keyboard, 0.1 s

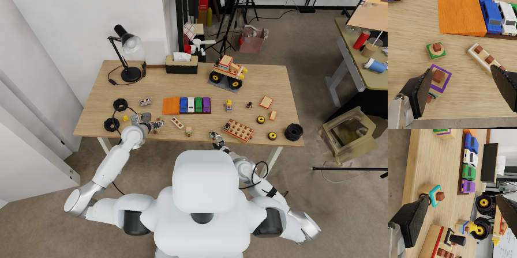R 102 1076 644, -35 39 85, -10 -92 38, 76. L -213 1073 746, 24 68 69, 95 -30 -4, 64. Camera 1177, 0 84 55, 100 1 0

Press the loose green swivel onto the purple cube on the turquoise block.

R> a11 f2 w4 q3 l7 x2 L> f5 w8 k3 q3 j2 x3
